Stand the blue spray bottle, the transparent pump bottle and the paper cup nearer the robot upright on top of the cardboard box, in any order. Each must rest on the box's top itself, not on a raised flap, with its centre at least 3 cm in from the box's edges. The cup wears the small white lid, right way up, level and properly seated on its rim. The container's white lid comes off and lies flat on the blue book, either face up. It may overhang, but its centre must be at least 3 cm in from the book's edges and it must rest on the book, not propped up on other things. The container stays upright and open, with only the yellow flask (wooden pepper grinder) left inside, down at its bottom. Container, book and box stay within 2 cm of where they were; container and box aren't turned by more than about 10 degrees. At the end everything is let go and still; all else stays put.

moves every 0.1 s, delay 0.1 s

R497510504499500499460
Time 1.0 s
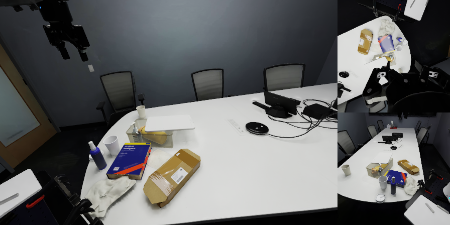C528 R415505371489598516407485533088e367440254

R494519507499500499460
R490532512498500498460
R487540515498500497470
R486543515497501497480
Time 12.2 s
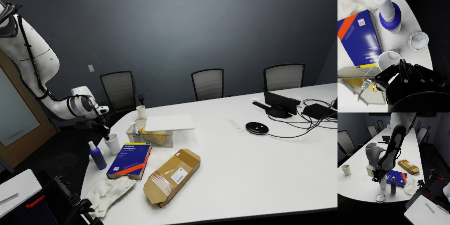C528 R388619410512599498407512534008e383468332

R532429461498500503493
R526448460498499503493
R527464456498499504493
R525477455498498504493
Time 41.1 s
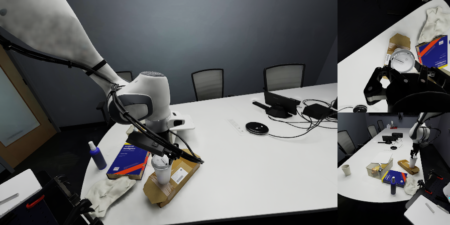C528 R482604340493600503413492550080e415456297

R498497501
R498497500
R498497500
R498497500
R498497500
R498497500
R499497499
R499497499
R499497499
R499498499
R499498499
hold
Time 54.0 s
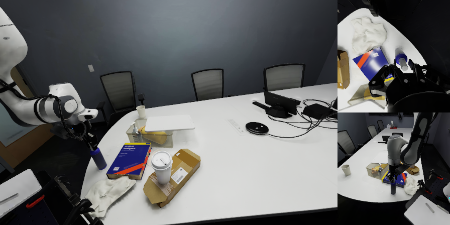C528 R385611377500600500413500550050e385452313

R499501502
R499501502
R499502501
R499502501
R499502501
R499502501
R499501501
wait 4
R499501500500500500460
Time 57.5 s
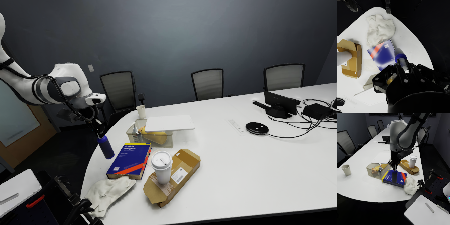C528 R404593377500600501414500551025e385444298

R542491489500498502490
R536491491
R538492493499498502490
R539493493499498503490
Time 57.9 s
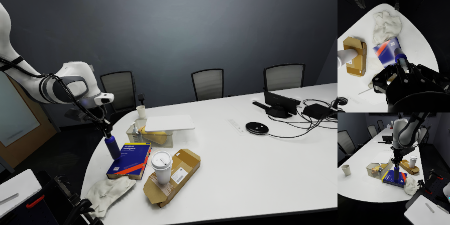C528 R415592375500600502414499551025e387444297

R544494494499498503490
R536495496500498503490
R538497496500498503490
R539497496500498504490
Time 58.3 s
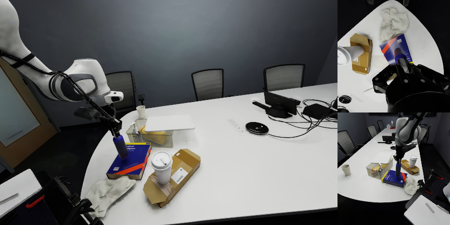C528 R427591374500600502414499551025e390445297

R543497496499498504490
R536497497499498504490
R537497497500498504490
R539498497500498504490
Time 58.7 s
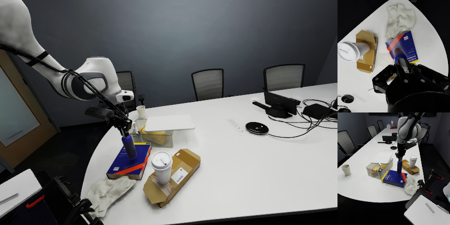C528 R439591372500600502414499551025e394447298

R543497497500498504490
R536497497500499504490
R537497498500499504490
R539497498501498504490
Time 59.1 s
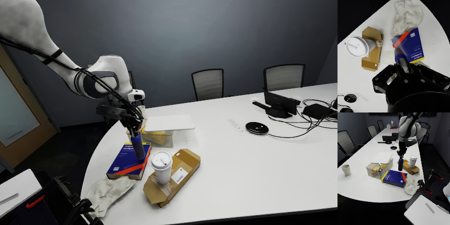C528 R451591371499600501414499551025e399449299

R543497498501498504490
R536497498501498504490
R537498498501498504490
R539498499501498504490
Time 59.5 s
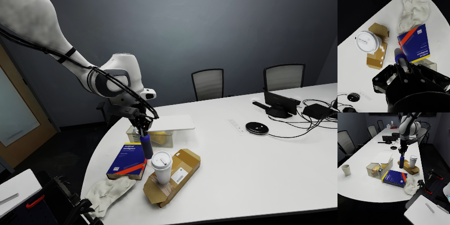C528 R463591370499600502414498551025e403451300

R543497499501498504490
R536497500501498504490
R538498499502498505490
R539498500502498505490
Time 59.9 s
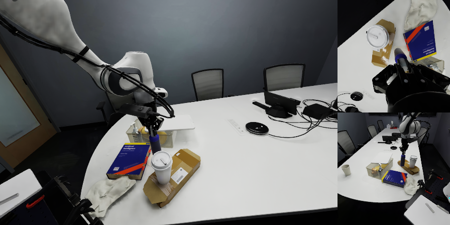C528 R475591368499600501414498551025e408454302

R544497499502498505490
R548497499502498504490
R550497499502498504490
R538498501502498504490
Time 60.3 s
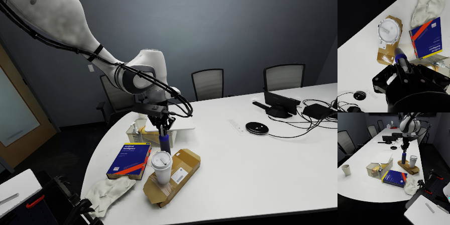C528 R490590367498600501414498551025e414459303

R534499502502498505490
R533499503503498505490
R532498503503498505490
R532498502503498504490
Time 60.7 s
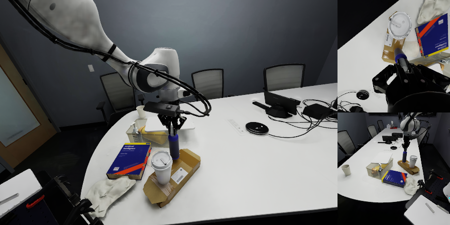C528 R498591366497600501414497551025e419462304

R528501502503498504490
R524503502503498504490
R518506503503498505490
R514507503503498505490
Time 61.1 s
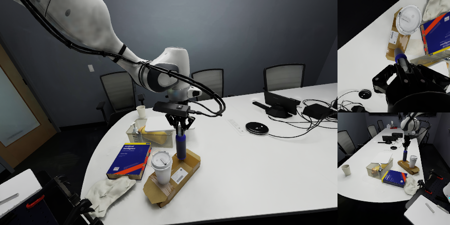C528 R506592366497600501414497551025e423467305

R510507503503498504490
R508507503503498504490
R506506503503498504490
R505505503503498504490
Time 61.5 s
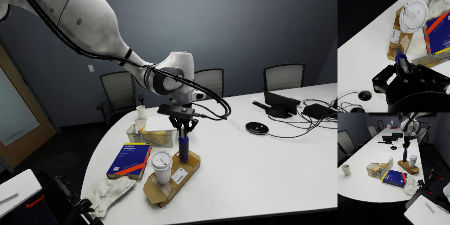C528 R508595366496600501414496551025e425470306

R504505502503498503490
R503505502503498503490
R502505502503498503490
R502505502504498503490
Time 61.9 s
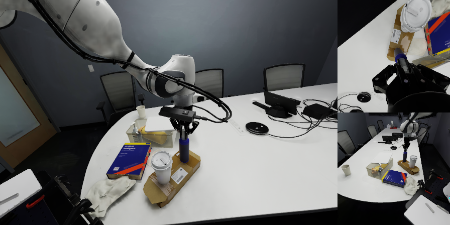C528 R508598366496600500414496551025e426471307

R502503502504499503490
R502503502504499503490
R502503502504499503490
R502503502504498503490
R502503502504498503490
R502503502503498503490
R501503502503499503490
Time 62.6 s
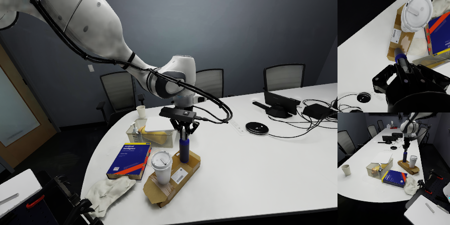C528 R509598366495600501414496551025e427472307

R501503502503499503490
R501503502503499503490
R501503502503499503490
R501503502503499503490
R501503502503499502490
R500502503502499502490
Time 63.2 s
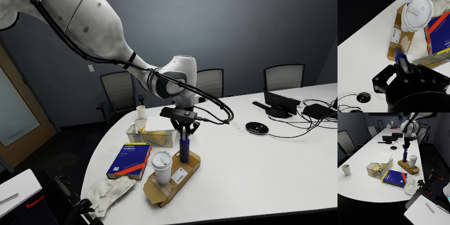C528 R509598366494600502414494550025e427472306

R499502503
R499502504
R498502503
R498502503
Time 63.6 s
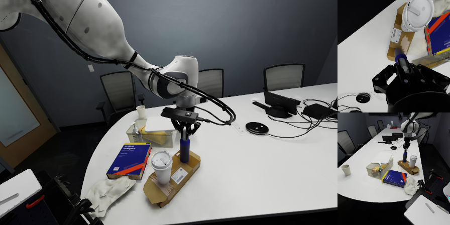C528 R509598366494600502414493550025e428472306

R498502503
R498502503
R498502503
R498502503
R498502503501500501524
R498502503501500501524
R498502503501500501524
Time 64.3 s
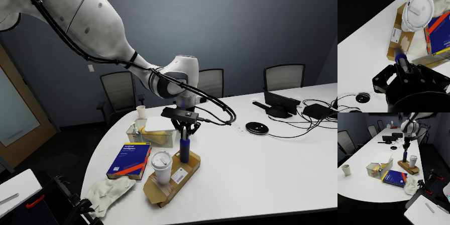C528 R509598366493600503414493550032e428473306

R499501501501499500516
R501498499501499500507
R502496499
R502495499
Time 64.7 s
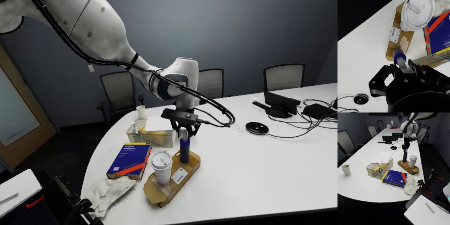C528 R509600367492600504413492549049e428474307

R501496499
R500496499
R500496499
R500496499
R500496499
R501486498
R502475498
R501457497
R498441496
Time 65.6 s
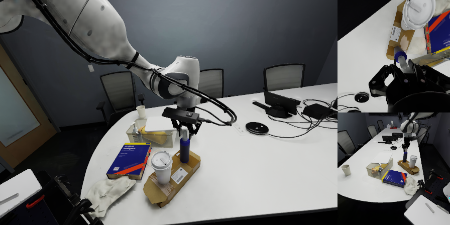C528 R510597367493600504413492549049e428472306

R488437500499500500500
R480440504
R467458512
R457474516497502499500
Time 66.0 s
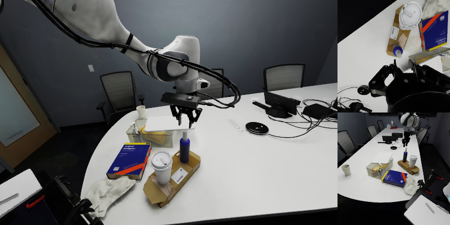C528 R509580371493600506412491547049e424467304

R455488515497503499500
R452496514496503499500
R453500514497503498500
R454501514497503497500
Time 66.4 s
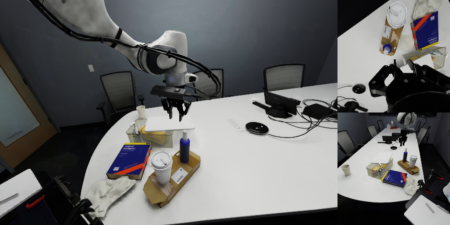C528 R496580380492600505413490548049e419464306

R465499507497503496500
R465498507497503496500
R464498508497503496500
R460499511497503496500
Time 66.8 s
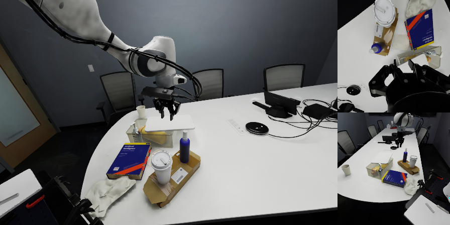C528 R488581386492600505413491548049e416463309

R467498507497503495500
R466499508497502495500
R464499509497502495500
R461500512497503495500
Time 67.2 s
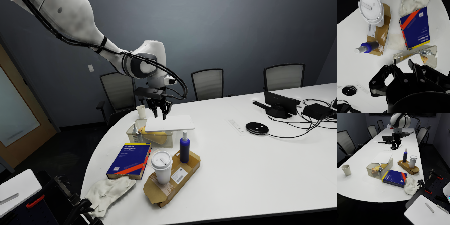C528 R478583393493600504413492548049e412462311

R468498506497503495500
R467498508497503495500
R466498509498502495500
R462499512498502495500
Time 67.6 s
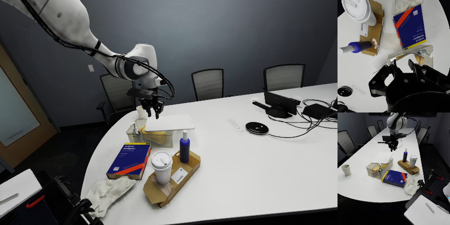C528 R468585400494600503413493549049e409462314

R470498507498502496500
R468499508498502496500
R468500510498503495500
R464502513498503495500
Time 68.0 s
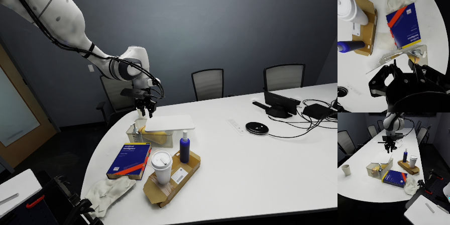C528 R459586406494600503413493549048e406462316

R471502509498502495500
R470503511498502495500
R470505513498502495500
R474505511498502495500
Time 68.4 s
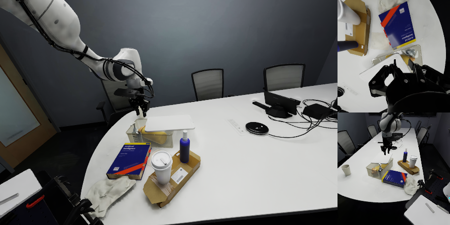C528 R449586411495600502413495550048e403462319

R472506514498502496500
R471506516499502496500
R473506518499502495500
R476506518499502495500
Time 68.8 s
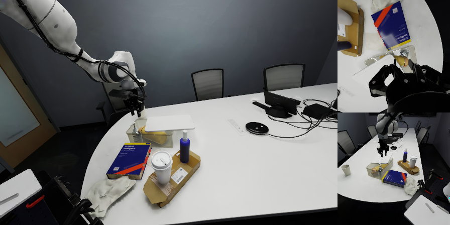C528 R439589417495600501413495550048e400463321

R481508516499502495500
R485510514499503495500
R490512510499503496500
R494512508499502496500
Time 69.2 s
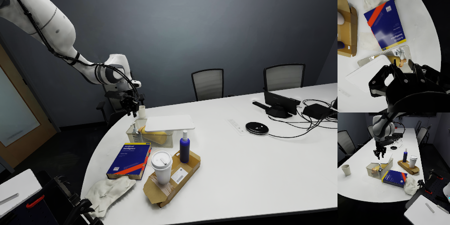C528 R432591421496600501414496550048e399465324

R497512506499502496500
R499511505499502495500
R500510504499502495500
R500509503499502495500
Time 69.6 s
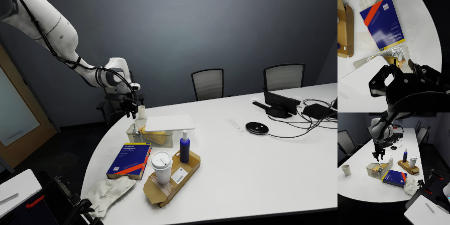C528 R430595423496600500414497550048e399467327

R501509502500502496500
R502508501500501496500
R503506501500501496500
R503506500499501496500
